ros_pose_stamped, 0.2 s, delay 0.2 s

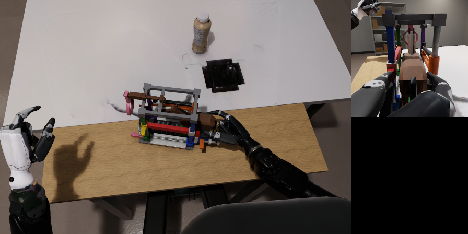R 465 -61 116, 23 97 2, 97 -23 -1, 54, tips -1 81 174, -2 150 179, -14 100 120, -32 100 120, -50 102 118. L 420 344 322, 80 -60 1, 36 50 79, 33, tips -1 97 165, -5 146 174, 7 102 116, 26 106 115, 44 111 111. Camera 117 64 872, 44 -3 -90, -8 -100 0
right_pose: {position: {x: 0.4646, y: -0.0607, z: 0.1159}, orientation: {x: -0.549, y: -0.431, z: -0.559, w: 0.446}}
right_gripper: {position: 0.0539}
right_thumb: {thumb_x: -0.0007, thumb_y: 0.0813, thumb_z: 0.1737}
right_index: {index_x: -0.0018, index_y: 0.1500, index_z: 0.1793}
right_middle: {middle_x: -0.0143, middle_y: 0.1001, middle_z: 0.1198}
right_ring: {ring_x: -0.0320, ring_y: 0.0999, ring_z: 0.1196}
right_little: {little_x: -0.0503, little_y: 0.1024, little_z: 0.1184}
left_pose: {position: {x: 0.4195, y: 0.3438, z: 0.3218}, orientation: {x: 0.491, y: 0.503, z: 0.094, w: 0.705}}
left_gripper: {position: 0.0332}
left_thumb: {thumb_x: -0.0014, thumb_y: 0.0970, thumb_z: 0.1652}
left_index: {index_x: -0.0049, index_y: 0.1461, index_z: 0.1745}
left_middle: {middle_x: 0.0073, middle_y: 0.1021, middle_z: 0.1160}
left_ring: {ring_x: 0.0262, ring_y: 0.1063, ring_z: 0.1148}
left_little: {little_x: 0.0442, little_y: 0.1109, little_z: 0.1114}

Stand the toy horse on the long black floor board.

right_pose: {position: {x: 0.4611, y: -0.0801, z: 0.1375}, orientation: {x: -0.552, y: -0.430, z: -0.560, w: 0.444}}
right_gripper: {position: 0.0596}
right_thumb: {thumb_x: -0.0007, thumb_y: 0.0815, thumb_z: 0.1737}
right_index: {index_x: -0.0018, index_y: 0.1498, index_z: 0.1793}
right_ring: {ring_x: -0.0320, ring_y: 0.1000, ring_z: 0.1194}
left_pose: {position: {x: 0.4195, y: 0.3437, z: 0.3220}, orientation: {x: 0.491, y: 0.503, z: 0.095, w: 0.705}}
left_gripper: {position: 0.0383}
left_thumb: {thumb_x: -0.0014, thumb_y: 0.0974, thumb_z: 0.1650}
left_index: {index_x: -0.0048, index_y: 0.1457, index_z: 0.1744}
